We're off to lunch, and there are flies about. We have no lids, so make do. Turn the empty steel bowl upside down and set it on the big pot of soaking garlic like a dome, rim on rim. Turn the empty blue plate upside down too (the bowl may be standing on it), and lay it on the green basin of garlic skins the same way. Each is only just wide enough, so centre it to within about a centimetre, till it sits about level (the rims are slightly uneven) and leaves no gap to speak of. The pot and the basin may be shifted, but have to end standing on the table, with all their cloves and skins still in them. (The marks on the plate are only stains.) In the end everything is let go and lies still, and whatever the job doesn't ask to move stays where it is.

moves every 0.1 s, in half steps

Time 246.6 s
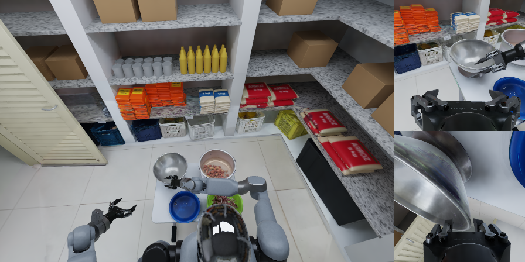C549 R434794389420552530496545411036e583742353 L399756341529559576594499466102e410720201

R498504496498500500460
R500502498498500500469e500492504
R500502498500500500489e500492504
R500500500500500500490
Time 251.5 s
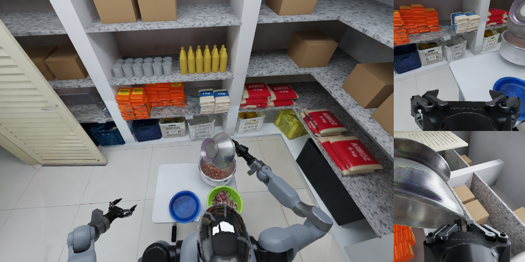C549 R553731435434463565547412496010e644740308 L399756341529559576594499466102e410720201

R559558493484514543491
R551566493484512545491
R547572490484512545491
R541582488486512545491
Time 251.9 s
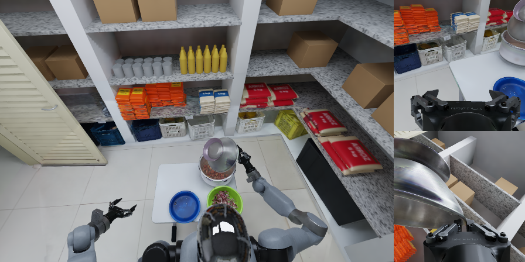C549 R564746433456453576574432501010e640750302 L399756341529559576594499466102e410720201

R537588485486512545491e456570472
R527588486489510537491e452570474
R527582488491508531491
R525566494497506516491
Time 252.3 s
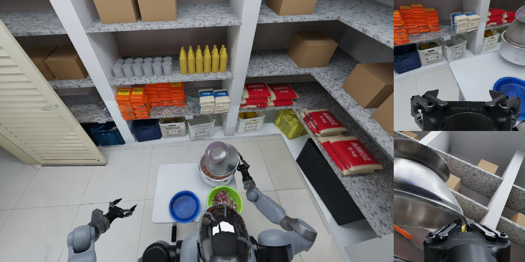C549 R567762430470450581587450501010e632761298 L399756341529559576594499466102e410720201

R522556498499504506491
R516542501
R512536501
R504520498
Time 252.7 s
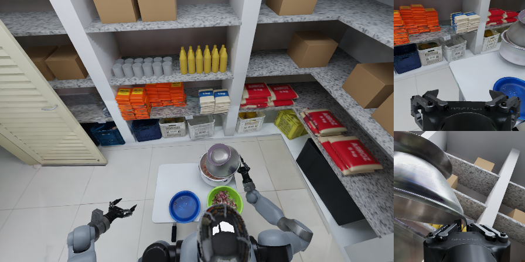C549 R571769430473449582588453500010e629764298 L399756341529559576594499466102e410720201

R502510498
R500508498
R500506498
R500506498
R500506498
R500506498
R500504498
R500504498
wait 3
R498512500
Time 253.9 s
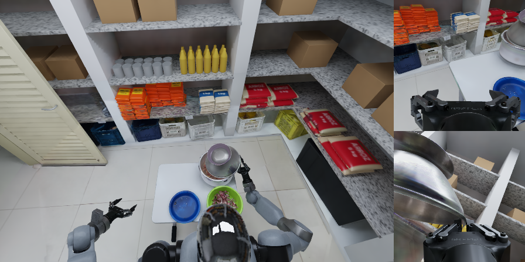C549 R571770430473449582588453499009e629765298 L399756341529559576594499466102e410720201

R498522500
R496532498
R496530498
R498520500
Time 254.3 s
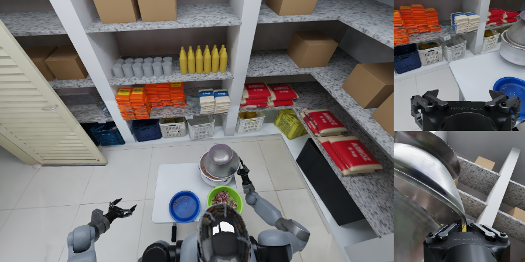C549 R571776430473449582588453500009e626767299 L399756341529559576594499466102e410720201

R498514500
R498512498
R498514498
R498512498
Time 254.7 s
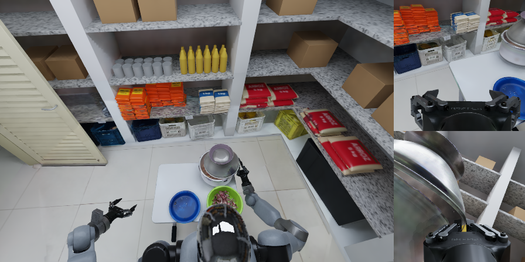C549 R570778429473449582588453500009e625768299 L399756341529559576594499466102e410720201

R500504500
R500502500
R500504500
R498506500
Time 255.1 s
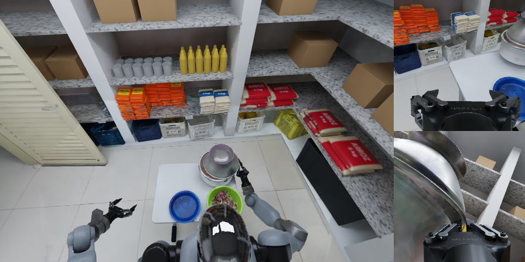C549 R570780429473449582588453500009e624768299 L399756341529559576594499466102e410720201

R498508500e501496510
Re503494508
hold
R504494504
